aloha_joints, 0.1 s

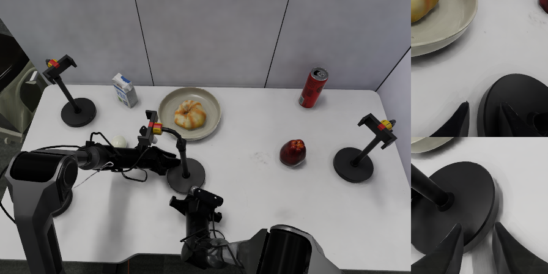R joints 71 128 -62 88 -49 -7, 287 40 26, 83 9 -55, -17 -90 -41, 22. L joints -4 124 -58 87 -50 -64, 390 112 26, 27 -78 -56, -73 -55 41, 23. Camera -9 -4 846, 51 2 -86, 4 -100 -1
[-0.069, 2.159, -1.016, 1.525, -0.867, -1.108, 0.23, 1.246, 2.233, -1.074, 1.530, -0.859, -0.122, 0.22]

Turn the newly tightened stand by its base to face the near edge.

[-0.102, 2.163, -0.948, 1.410, -0.862, -1.001, 0.22, 1.207, 2.263, -1.105, 1.467, -0.828, -0.096, 0.22]
